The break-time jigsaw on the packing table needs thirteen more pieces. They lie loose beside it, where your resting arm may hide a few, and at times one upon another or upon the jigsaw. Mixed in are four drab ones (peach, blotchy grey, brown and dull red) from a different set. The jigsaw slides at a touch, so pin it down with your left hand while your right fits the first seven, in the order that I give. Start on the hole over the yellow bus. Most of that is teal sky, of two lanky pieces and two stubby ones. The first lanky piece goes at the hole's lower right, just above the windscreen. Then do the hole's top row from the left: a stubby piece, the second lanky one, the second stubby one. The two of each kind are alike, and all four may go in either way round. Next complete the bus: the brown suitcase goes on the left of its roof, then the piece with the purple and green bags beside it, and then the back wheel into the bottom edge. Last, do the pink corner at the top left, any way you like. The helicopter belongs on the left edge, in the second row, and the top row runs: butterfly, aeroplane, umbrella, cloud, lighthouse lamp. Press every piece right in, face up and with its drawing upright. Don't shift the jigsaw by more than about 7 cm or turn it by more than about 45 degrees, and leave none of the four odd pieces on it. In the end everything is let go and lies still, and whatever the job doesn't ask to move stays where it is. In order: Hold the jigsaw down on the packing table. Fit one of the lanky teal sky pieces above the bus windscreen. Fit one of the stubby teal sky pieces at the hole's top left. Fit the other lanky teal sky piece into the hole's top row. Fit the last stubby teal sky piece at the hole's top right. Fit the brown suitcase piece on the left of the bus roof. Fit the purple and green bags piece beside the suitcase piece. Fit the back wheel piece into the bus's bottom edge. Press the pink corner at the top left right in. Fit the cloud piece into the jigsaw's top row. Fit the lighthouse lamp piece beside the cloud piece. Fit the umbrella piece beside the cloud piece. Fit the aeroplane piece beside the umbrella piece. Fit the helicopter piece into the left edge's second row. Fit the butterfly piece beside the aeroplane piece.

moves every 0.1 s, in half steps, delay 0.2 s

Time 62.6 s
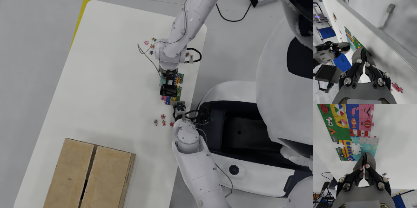C577 R512742339501600500401501513000e555639391 L522741310493564577504577436000e547660198

R504502501 L503510491
R502502502 L503510491
R500500502 L503510491
R498500500 L503510491
R498500500 L503510491
R496500499 L503510491
R497500496 L503510491
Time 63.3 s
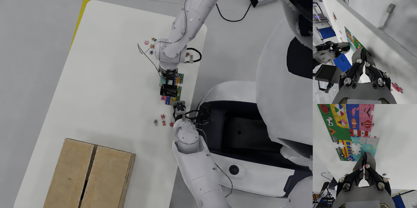C577 R512742339502600500401502513000e555639391 L522741310493564577504577436000e547660198

R497500496 L503510491
R500500498 L503510491
R502502500 L503510491
R504504501 L503510491
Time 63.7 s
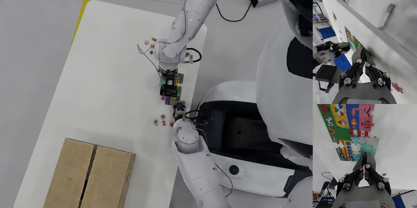C577 R512742339502600501401502513000e555639391 L522741310493564577504577436000e547660198

R508504501 L503510491
R508504501 L503510491
R508504501 L503510491
R508504501 L503510491
R508504501 L503510491
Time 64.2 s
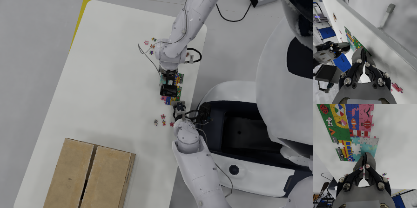C577 R512742339501600500401501513000e555639391 L522741310493564577504577436000e547660198

R506504501 L503510491
R506504501 L503510491
R506504501 L503510491
R506504501 L503510491
R506504501 L503510491
R506504501 L503510491
R506504501 L503510491
R506504501 L503510491
R506504501 L503510491
R502500500 L503510491
R498496498 L503510491
R496494499 L503510491
R496492499 L503510491
R496488503502500500525 L503510491
R499486504500500502525 L503510491
R495490505500500502519 L503510491
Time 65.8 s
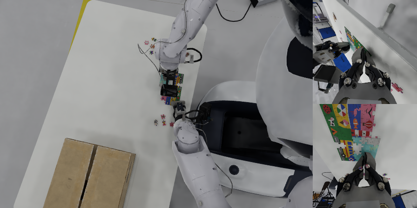C577 R513741339503600501401503513012e555639391 L522741310493564577504577436000e547660198

R492494503500500502505 L503510491
R490494502 L503510491
R490494502 L503510491
R490494502 L503510491
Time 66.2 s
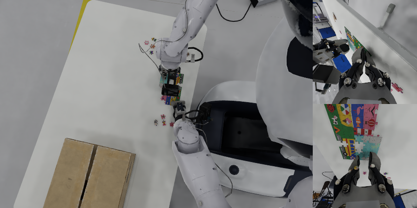C577 R514741339503600500401503513024e555638392 L522741310493564577504577436000e547660198

R492494501 L503510491
R494496501 L503510491
R494498501 L503510491
R496498501 L503510491
L503510491
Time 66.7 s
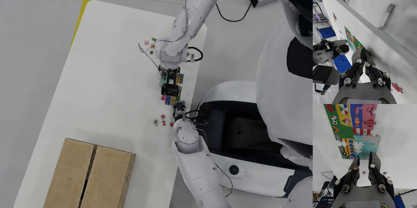C577 R513740340502600500401502513024e555638392 L522741310493564577504577436000e547660198

L503510491
L503510491
L503510491
R497502496500502500475 L503510491
R497504492500502500475 L503510491
R499506492500500498486 L503510491
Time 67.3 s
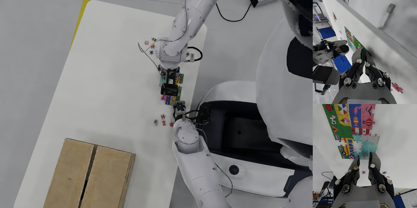C577 R512740340502600501401502514007e555638391 L522741310493564577504577436000e547660198

R501508496 L503510491
R502508498 L503510491
R504510497 L503510491
R506508497 L503510491
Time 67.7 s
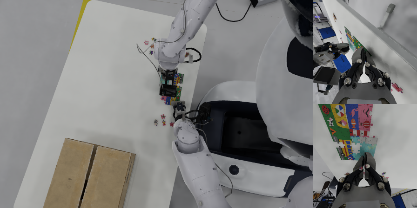C577 R511741339502600501401502514000e554639391 L522741310493564577504577436000e547660198

R506504501 L503510491
R502504500 L503510491
R498504498 L503510491
R500502498 L503510491
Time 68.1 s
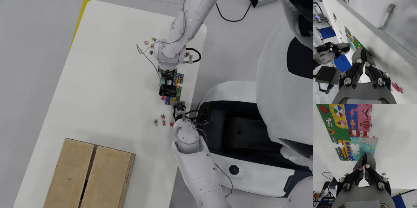C577 R511742339502600501401502514000e554639390 L522741310493564577504577436000e547660198

R505502495 L503510491
R507502495 L503510491
R510502498 L503510491
R511504502 L503510491
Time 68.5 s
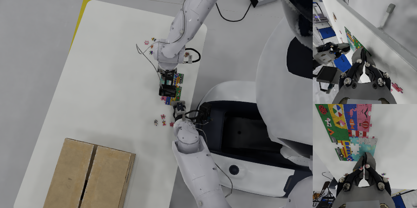C577 R511741339502600501401502514000e554639390 L522741310493564577504577436000e547660198

R509504505 L503510491
R505504505 L503510491
R503504504 L503510491
R500502502 L503510491
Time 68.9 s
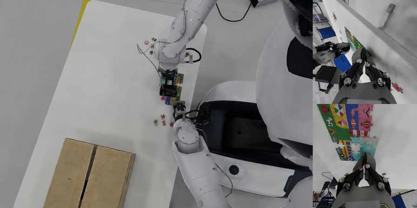C577 R512741339502600501401502513000e554639391 L522741310493564577504577436000e547660198

R498502500 L503510491
R502502498 L503510491
R504504497 L503510491
R508506497 L503510491
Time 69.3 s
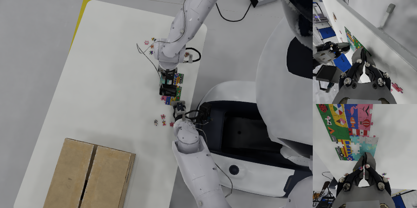C577 R512742340502600501401502514000e554639391 L522741310493564577504577436000e547660198

R512506498 L503510491
R512506498 L503510491
R510506498 L503510491
R510506498 L503510491
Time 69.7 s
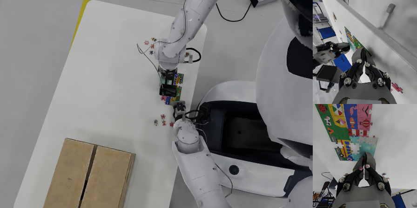C577 R512742340502600501401501514000e554639391 L522741310493564577504577436000e547660198

R510506498 L503510491
R510506498 L503510491
R510506498 L503510491
R508504499 L503510491
R508504499 L503510491
R508504499 L503510491
R508504499 L503510491
R508504499 L503510491
R508504499 L503510491
R508504499 L503510491
R502500500 L503510491
R498496498 L503510491
R496494499 L503510491
R494492499 L503510491
R498488500500500502525 L503510491
R502486502500500502525 L503510491
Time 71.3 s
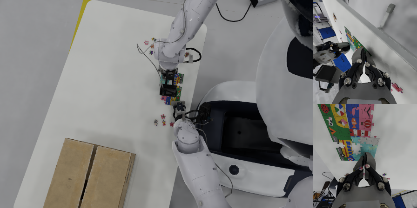C577 R512741339503600500401503513002e555639391 L522741310493564577504577436000e547660198

R499490504500500502519 L503510491
R495494505500500502505 L503510491
R492496503 L503510491
R492496503 L503510491
